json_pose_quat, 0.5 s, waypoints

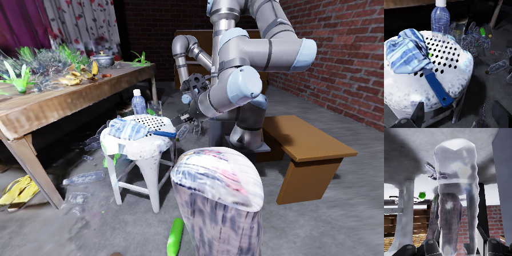R 142 -275 198, -1 95 -32, -100 0 3, 47. L 303 288 518, 39 -72 -57, -84 -54 11, 87. Camera 353 847 778, -13 -87 -47, -99 15 0
{"right": {"position": [0.142, -0.275, 0.198], "rotation": [0.402, -0.569, 0.582, 0.420], "gripper": 0.047}, "left": {"position": [0.303, 0.288, 0.518], "rotation": [0.263, 0.790, -0.403, 0.381], "gripper": 0.087}}

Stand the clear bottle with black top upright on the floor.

{"right": {"position": [0.174, -0.220, 0.149], "rotation": [0.525, -0.473, 0.524, 0.476], "gripper": 0.007}, "left": {"rotation": [0.263, 0.789, -0.403, 0.381], "gripper": 0.088}}
